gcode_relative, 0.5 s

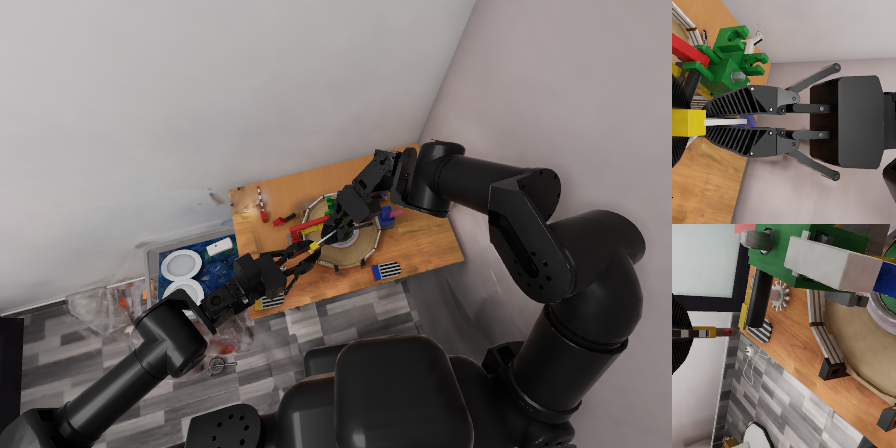R 362 47 203, -36 63 -69, -88 -48 3, 4. L 341 87 200, 44 -84 -32, -88 -48 2, 16. Camera 163 52 908, 31 -4 -95, -15 -99 -1

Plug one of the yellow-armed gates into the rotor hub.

T1 G91 G1 X0.4 Y0.2 Z0.1 A0.0 B0.0 C0.0 S15.1
T2 G91 G1 X-0.2 Y-0.3 Z-1.0 A-0.1 B0.0 C0.1 S0.0
